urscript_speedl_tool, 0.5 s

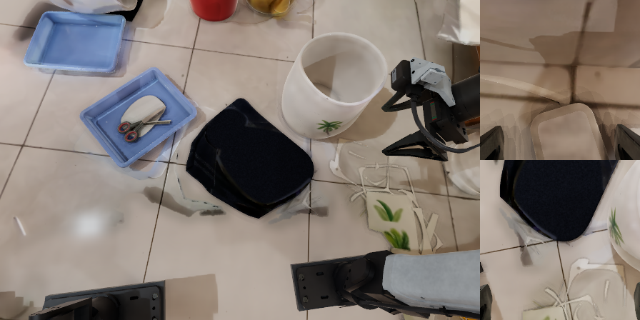R 294 356 181, -47 89 -1, 28 15 95, 98. L -582 594 -185, -66 75 0, 1 2 100, 76. Camera 621, 5 95 31, 100 -6 0

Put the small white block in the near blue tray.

speedl(in_tool([0.000, 0.000, 0.000, 0.00, 0.00, 0.00]), a=5) # right
rq_move(0) # right
speedl(in_tool([-0.002, 0.001, 0.001, 0.00, 0.00, 0.00]), a=5) # left
rq_move(161) # left
